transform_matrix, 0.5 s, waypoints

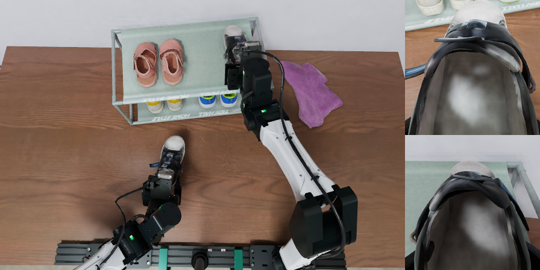R 562 -107 228, 91 11 -41, 13 -99 1, 66. L 233 109 89, 83 -10 -55, -13 -99 -1, 64. Camera 150 6 848, 28 -1 -96, 2 -100 1
right matrix: 0.402 0.128 0.907 0.562 0.065 -0.992 0.111 -0.107 0.913 0.015 -0.407 0.228; gripper: 0.066
left matrix: 0.541 -0.129 0.831 0.233 -0.076 -0.992 -0.104 0.109 0.837 -0.006 -0.547 0.089; gripper: 0.064

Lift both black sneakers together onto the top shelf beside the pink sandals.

right matrix: 0.435 0.129 0.891 0.570 0.065 -0.992 0.112 -0.107 0.898 0.009 -0.439 0.207; gripper: 0.080
left matrix: 0.540 -0.127 0.832 0.233 -0.075 -0.992 -0.103 0.109 0.838 -0.007 -0.546 0.089; gripper: 0.058
